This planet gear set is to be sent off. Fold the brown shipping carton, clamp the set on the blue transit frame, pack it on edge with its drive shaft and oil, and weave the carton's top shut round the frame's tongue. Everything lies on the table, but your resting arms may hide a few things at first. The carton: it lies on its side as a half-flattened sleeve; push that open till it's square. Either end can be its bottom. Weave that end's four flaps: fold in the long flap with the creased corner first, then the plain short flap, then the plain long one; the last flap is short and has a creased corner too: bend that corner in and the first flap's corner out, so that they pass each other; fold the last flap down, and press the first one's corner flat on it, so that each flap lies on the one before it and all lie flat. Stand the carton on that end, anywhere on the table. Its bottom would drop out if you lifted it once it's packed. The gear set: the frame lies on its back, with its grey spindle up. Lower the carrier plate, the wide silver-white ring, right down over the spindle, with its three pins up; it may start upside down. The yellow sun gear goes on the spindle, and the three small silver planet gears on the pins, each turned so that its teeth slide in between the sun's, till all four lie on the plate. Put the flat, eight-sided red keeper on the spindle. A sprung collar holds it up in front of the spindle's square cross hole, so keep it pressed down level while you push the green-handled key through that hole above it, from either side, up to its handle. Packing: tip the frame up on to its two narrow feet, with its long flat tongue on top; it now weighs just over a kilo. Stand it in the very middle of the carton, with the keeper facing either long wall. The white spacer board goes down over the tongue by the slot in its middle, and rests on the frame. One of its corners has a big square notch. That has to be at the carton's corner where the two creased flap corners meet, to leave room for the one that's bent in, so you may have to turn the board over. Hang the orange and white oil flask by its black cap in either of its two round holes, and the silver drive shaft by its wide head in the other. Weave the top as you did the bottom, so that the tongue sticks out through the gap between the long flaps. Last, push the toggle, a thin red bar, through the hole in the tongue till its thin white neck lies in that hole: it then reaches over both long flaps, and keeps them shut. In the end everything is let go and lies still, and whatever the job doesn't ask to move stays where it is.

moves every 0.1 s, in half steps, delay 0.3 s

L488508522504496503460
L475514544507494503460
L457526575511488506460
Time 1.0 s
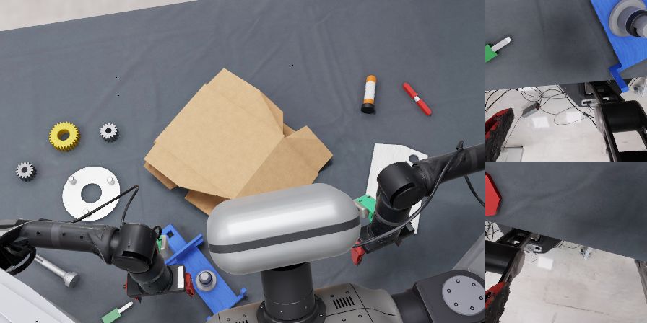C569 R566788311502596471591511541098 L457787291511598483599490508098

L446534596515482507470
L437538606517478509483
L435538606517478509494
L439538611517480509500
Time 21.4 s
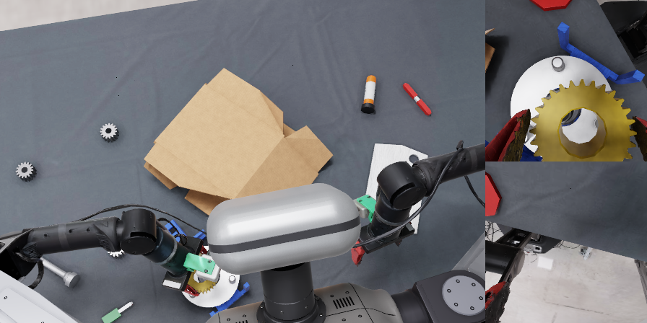C569 R566788311502596471591511541098 L474799303545587482467497406072

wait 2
L504494511
L508486524498498500490
L513494519
L513504506500502498490
L514510499
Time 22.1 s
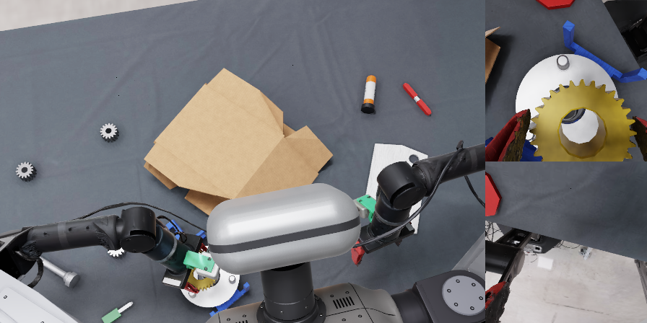C569 R566788311502596471591511541098 L474798306545587482468497405072

L514512499501502496490
L511524496
L505536493
L504534491
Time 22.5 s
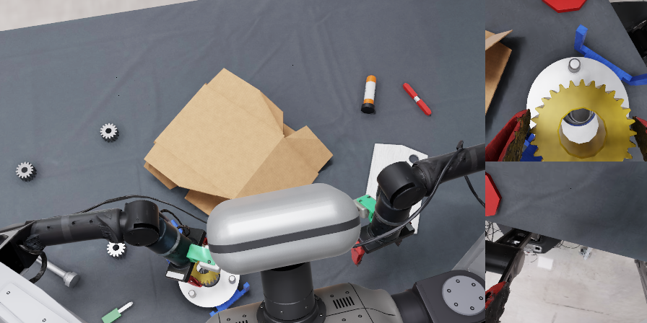C569 R566788311502596471591511541098 L477799308546587483467499405072

L503528493
L503522494
L503522494
L501514494
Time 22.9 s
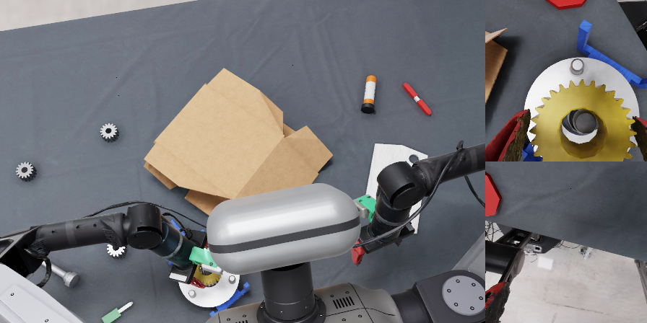C569 R566788311502596471591511541098 L477804308547587483467500405072

L501510494
L501506494
L501506494
L501506494
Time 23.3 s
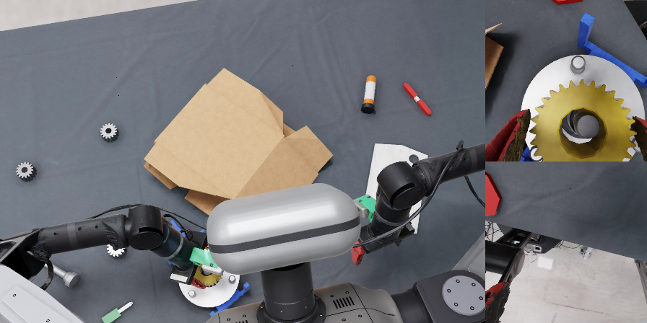C569 R566788311502596471591511541098 L477806308547587483467500406072

L501506494
L501504494
L501504496
hold
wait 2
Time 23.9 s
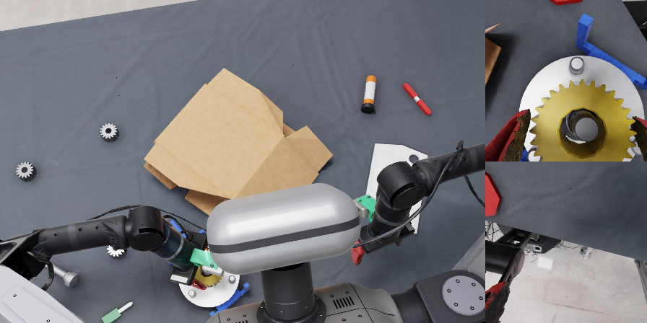C569 R566788311502596471591511541098 L478807307547586482467499406072

hold
L500518500
L500536500
L500542500
L500536502
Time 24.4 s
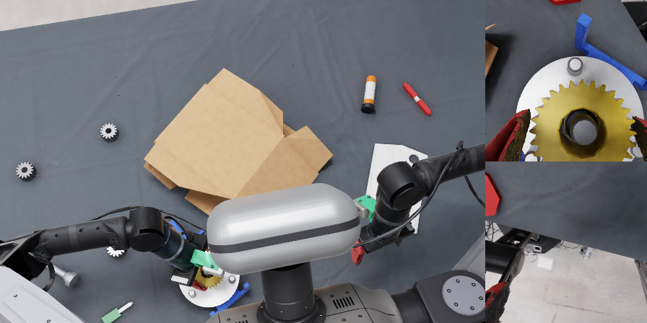C569 R566788311502596471591511541098 L478807307547586482467499406072

L500518498
L500506498
hold
hold
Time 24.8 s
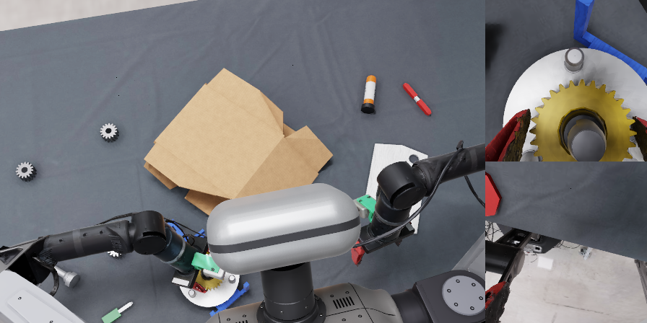C569 R566788311502596471591511541098 L477814307547587482467499406072

L500500502500498500514
L500500502500498500512
L500500502500500500509
hold
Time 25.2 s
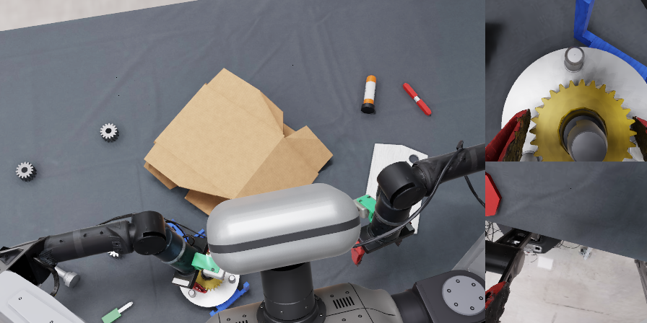C569 R566788311502596471591511541098 L477814307547587482467499406073

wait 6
L498474498
L494448497498498502500
L489440504502496502484
L483448513504494503484
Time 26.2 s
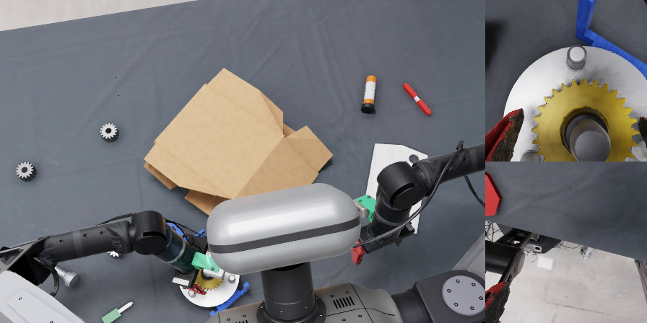C569 R566788311502596471591511541098 L478813307547586482467498406082

L473468515503486505492
L466482520503480507500
L438494525502468509500
L415498531502456513500
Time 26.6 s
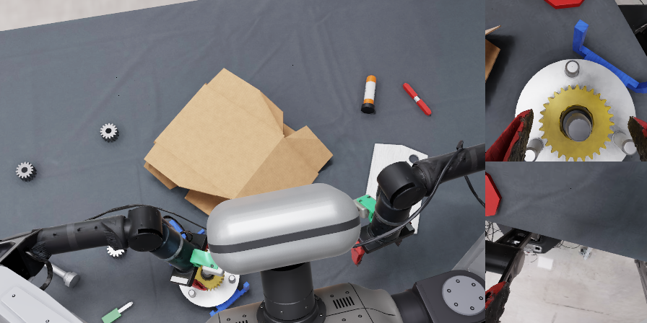C569 R566788311502596471591511541098 L476804307547587483472497404067

L394504535499448516500
L385506538499446516500
L372510541499442516500
L360516543499438518500
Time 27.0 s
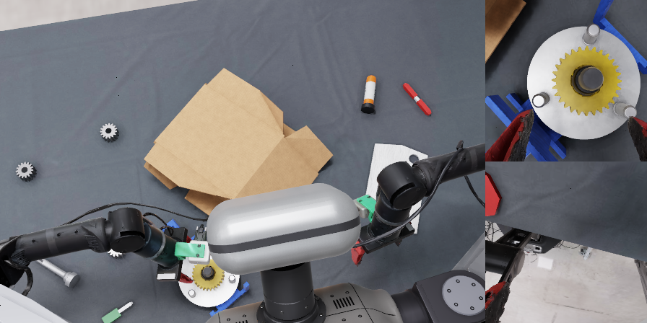C569 R566788311502596471591511541098 L466803311544589493494495400067

L356528540498432520500
L359536535498432520500
L390536522497446516500
L421536512498458512500
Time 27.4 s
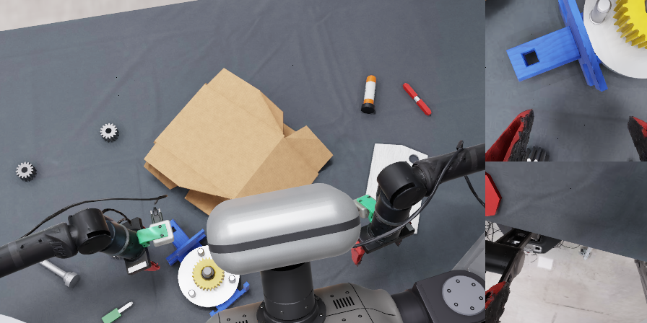C569 R566788311502596471591511541098 L440807320532594509540496408067

L460522505499478506500
L488510498
hold
hold
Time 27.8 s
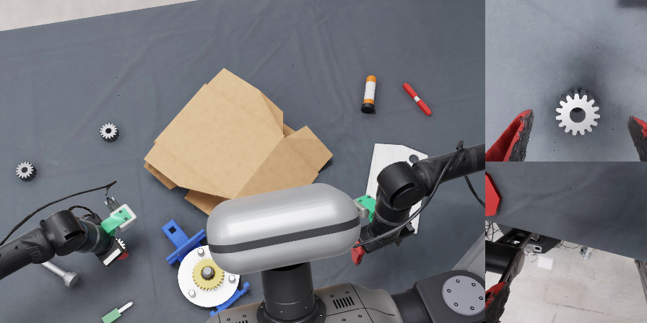C569 R566788311502596471591511541098 L424812324520597516565499424067

hold
L500514498
L502528498500502500500
L503534496
L507530495
L507528497
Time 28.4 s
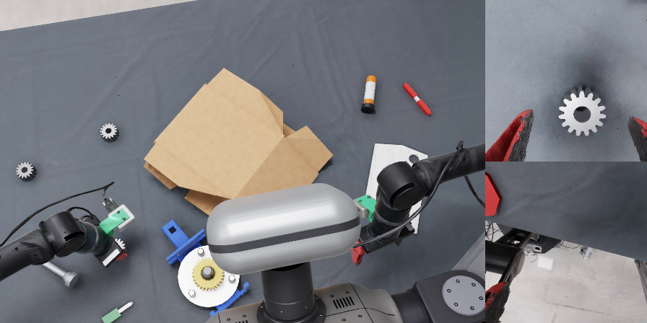C569 R566788311502596471591511541098 L423814324520597517566500425067

L504528499
L504518499500502498460
L505508497500502498460
L502502498500502500460
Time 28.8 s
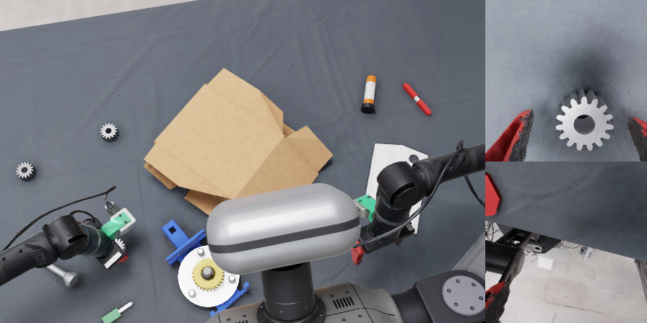C569 R566788311502596471591511541098 L423820324520597516566499425067

L500500498500502500460
L500500498500502500460
L500500498500500500460
hold
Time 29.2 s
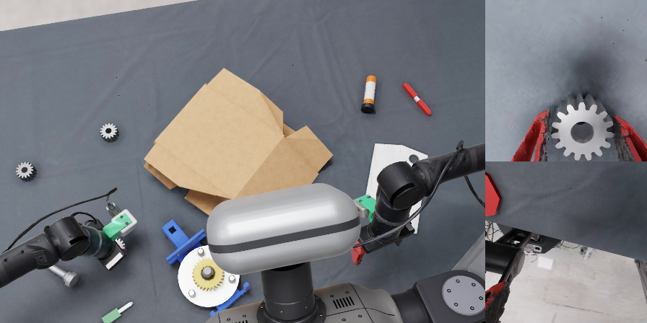C569 R566788311502596471591511541098 L424821324520597516565499424042

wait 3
L498478498
L498454498
L509434496502502500490
L514426499506506501490
L544420484506514499490
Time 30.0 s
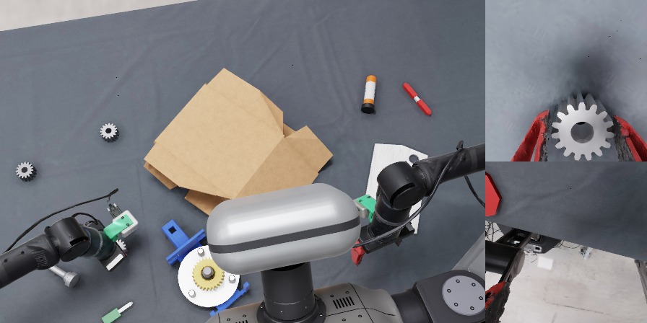C569 R566788311502596471591511541098 L425819322521597514564497424042

L564416471507520497490
L591424460509526496490
L602436456511528494490
L616460446511532494490
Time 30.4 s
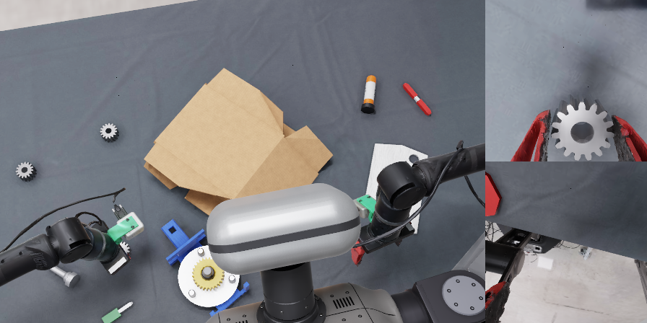C569 R566788311502596471591511541098 L431807318522596514559498419042

L627478440509534494490
L624502438507534493490
L622516437504534491490
L593522448501528492490
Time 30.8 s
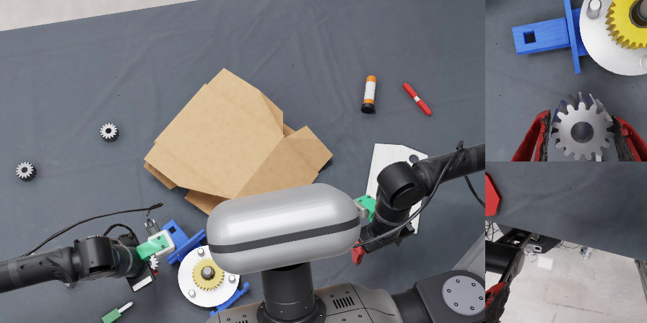C569 R566788311502596471591511541098 L452797307527595516543503410042

L573520459499522492490
L535524476501512496490
L508530489500504500490
L497524495
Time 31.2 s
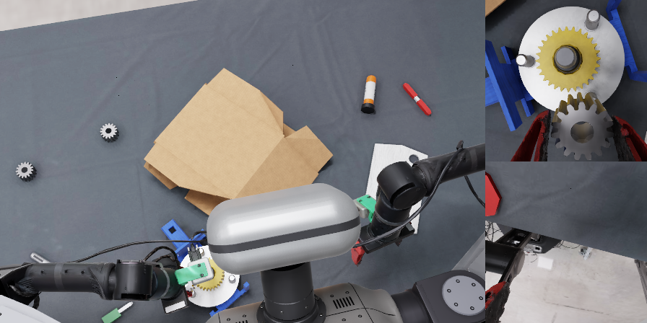C569 R566788311502596471591511541098 L469801298533593513527504404042

L494516499
L496508499
L496506501
hold
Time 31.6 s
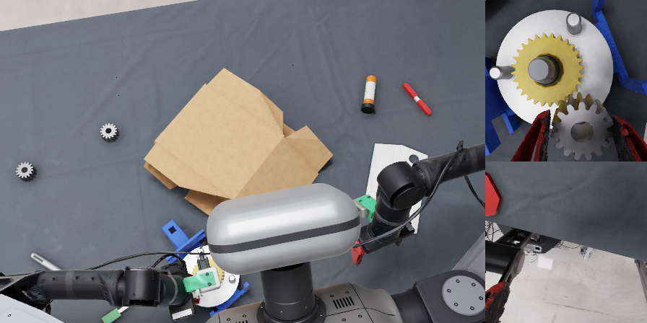C569 R566788311502596471591511541098 L469805296533594512525504403042

hold
L501498504
L501498504
hold
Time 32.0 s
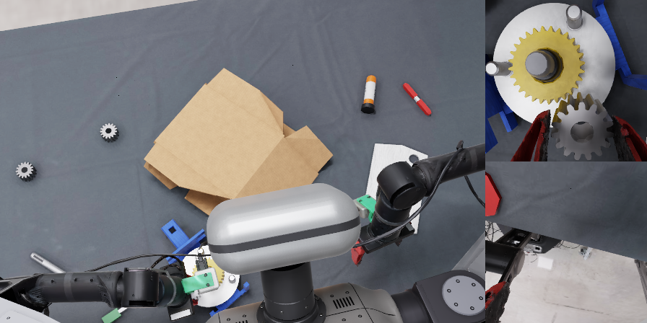C569 R566788311502596471591511541098 L468806296532594513525504403042

hold
L503496505500508500490
L507492505502516500490
L501498506502510502490
L497504504
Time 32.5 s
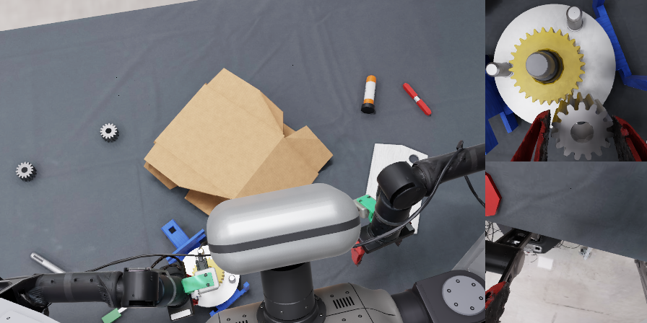C569 R566788311502596471591511541098 L469806297533594513524505403042

L494510501498498502490
L493512497
L494510497
L496504497
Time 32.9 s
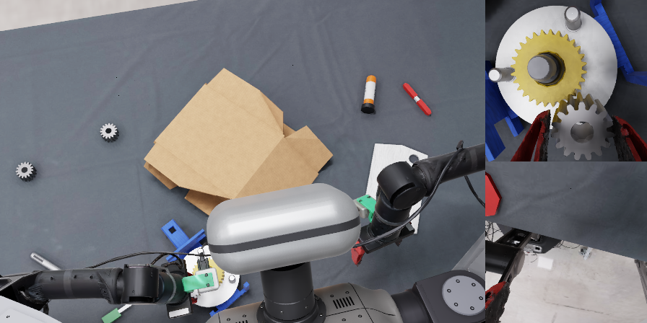C569 R566788311502596471591511541098 L468806298533594512519506402042

L500506500
L500510500
L502512500497500504490
L504510499493500505490
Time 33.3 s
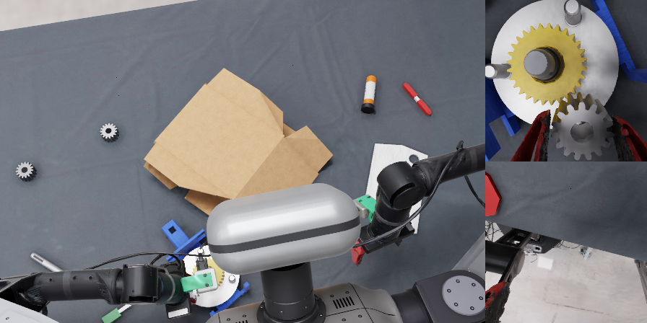C569 R566788311502596471591511541098 L468808298532594511519505402042

L504510499488500510490
L504510503485500514490
L506510503490500508490
L504510501495500503490
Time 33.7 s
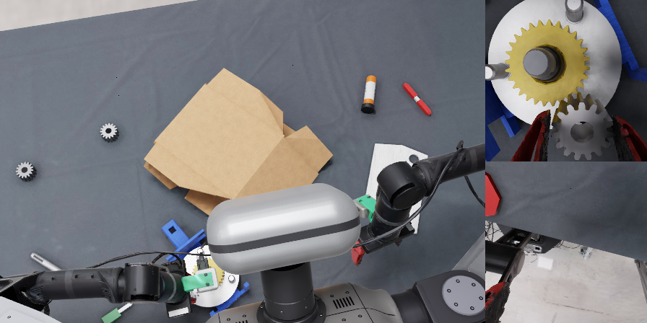C569 R566788311502596471591511541098 L468809298530595509519503402042

L502510498
L500510498
L500510498
L498510498
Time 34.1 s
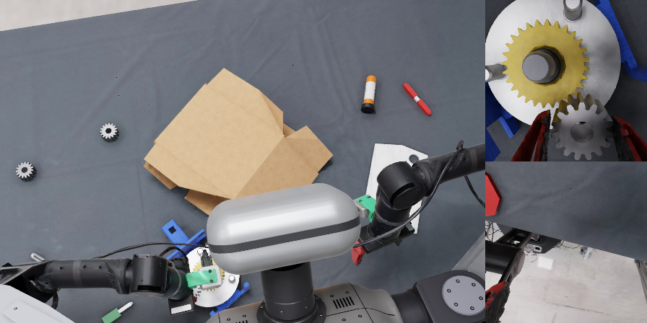C569 R566788311502596471591511541098 L468809298527596505518501402042

L498510498
L498510498
L498502498
L497492495
L499490494503498496490
L500490490510498490490
L497498493507498493490
L490508490
L494508497
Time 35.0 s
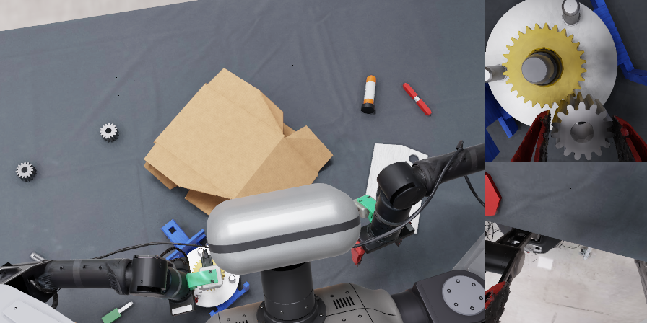C569 R566788311502596471591511541098 L469807298530595510519504402042

L498502498
hold
hold
L502504498
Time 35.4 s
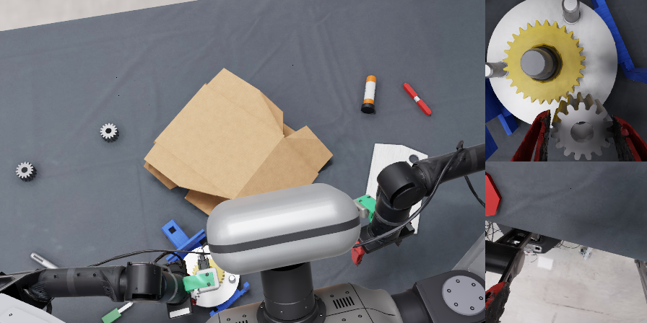C569 R566788311502596471591511541098 L468808297530595509520503402042

L504506499
L504508501498500502490
L502508502495502503490
L502508502493502507490
L502508502490500508490
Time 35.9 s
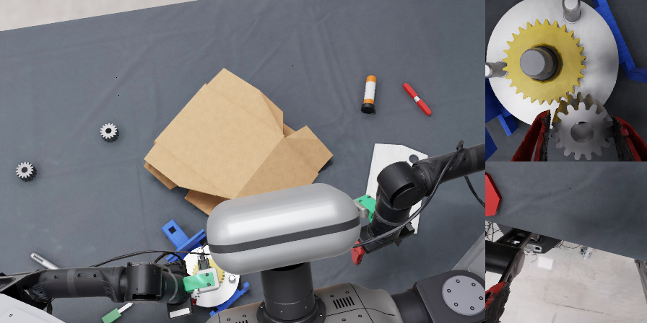C569 R566788311502596471591511541098 L468809297530595509520503402042

L505502505495500505490
L505498505
hold
hold
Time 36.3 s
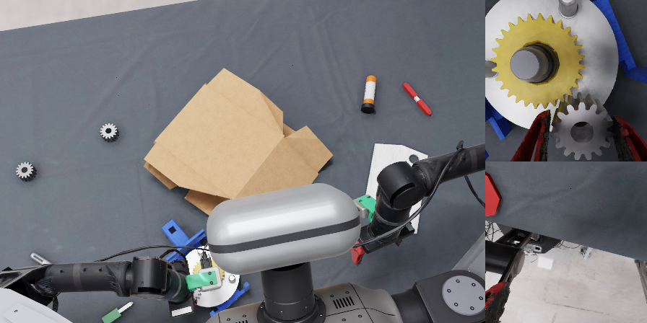C569 R566788311502596471591511541098 L468810297526596504519499402042

L502508502
L502518500
L502524498
L502524498
L503516496
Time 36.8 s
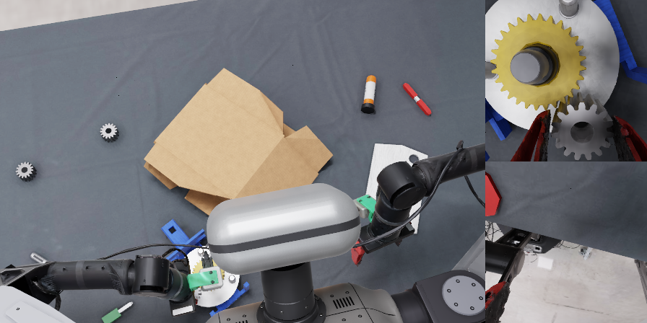C569 R566788311502596471591511541098 L468811297525597504519499402042

L503506496
hold
hold
hold
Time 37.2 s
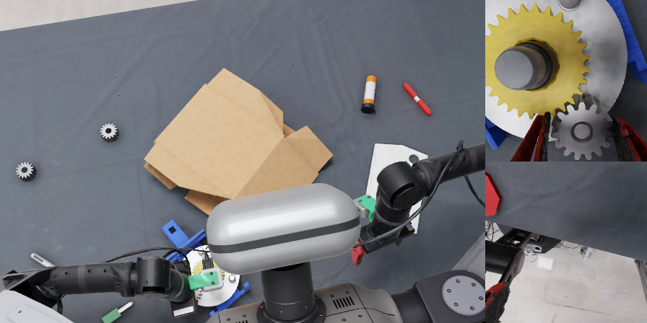C569 R566788311502596471591511541098 L468815297525597504520499402042

L502500498500502500514
L502500498500502500509
L502500500500500500507
hold
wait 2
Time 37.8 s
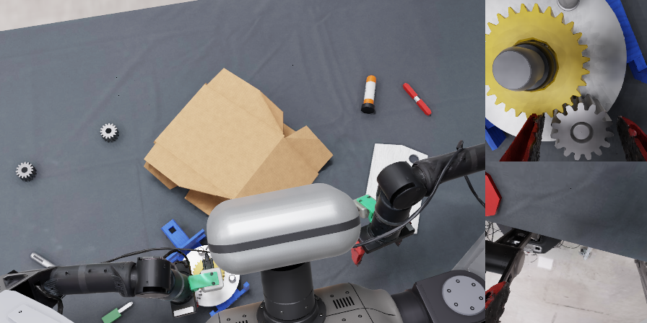C569 R566788311502596471591511541098 L468815297525597504519499402051

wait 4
L500474500
L500446500
L493438503502500498516
L484446511504496501516
L464464518504484501509
L451476525506476501500
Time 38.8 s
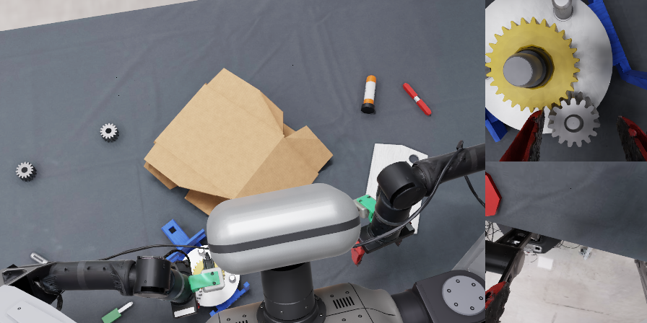C569 R566788311502596471591511541098 L470807296528596504519498402058

L420482548506462501500
L400482569506450499500
L380486598508444501500
L376490609506446501500
